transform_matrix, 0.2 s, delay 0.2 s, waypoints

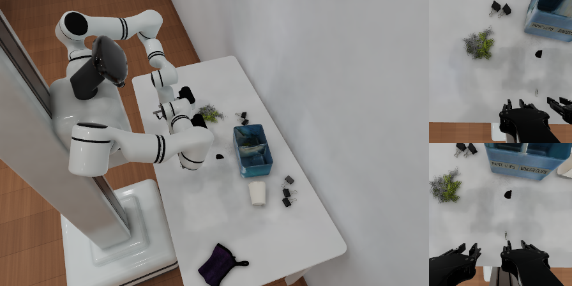R 224 -41 69, 0 4 -100, 4 -100 -4, 35. L 225 91 82, 0 0 -100, 2 -100 0, 28. Camera 129 -678 1088, 20 54 -82, 94 -34 0
right matrix: 0.999 0.040 0.000 0.224 0.040 -0.999 0.036 -0.041 0.001 -0.036 -0.999 0.069; gripper: 0.035
left matrix: 1.000 0.016 0.000 0.225 0.016 -1.000 0.003 0.091 0.000 -0.003 -1.000 0.082; gripper: 0.028

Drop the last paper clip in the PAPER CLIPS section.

right matrix: 0.998 0.060 -0.007 0.224 0.060 -0.997 0.050 -0.093 -0.004 -0.050 -0.999 0.080; gripper: 0.033
left matrix: 1.000 0.009 -0.004 0.222 0.009 -1.000 0.002 0.041 -0.004 -0.002 -1.000 0.071; gripper: 0.027
